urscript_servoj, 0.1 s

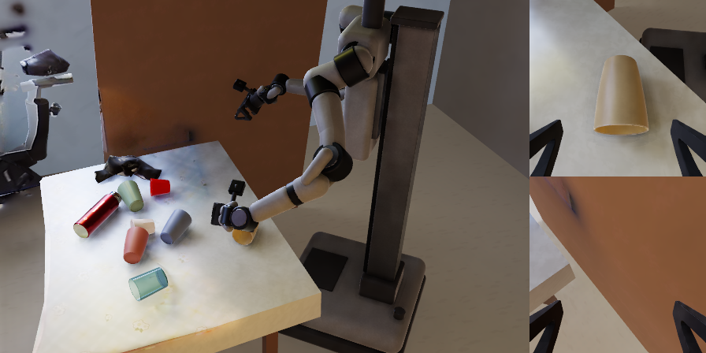R joints 6 15 -1 -97 0 40 -1, 585 -276 127, 73 -11 -67, 4 -98 21, 89. L joints 34 63 17 -91 16 -34 -77, 301 342 114, 9 -75 -65, -99 -12 0, 89. Torso joints 551. Base. Camera -352 1644 1267, 33 -76 -56, -92 -40 0
servoj([0.1091, 0.2626, -0.0110, -1.6936, -0.0048, 0.6908, -0.0191]) # right
rq_move(2) # right
servoj([0.5869, 1.1073, 0.2977, -1.5815, 0.2714, -0.5877, -1.3404]) # left
rq_move(3) # left
set_torso([0.551])
set_base([0.000, 0.000, 0.0000])

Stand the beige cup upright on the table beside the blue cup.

servoj([0.5795, 1.0985, 0.2897, -1.5790, 0.2443, -0.5877, -1.3364]) # left
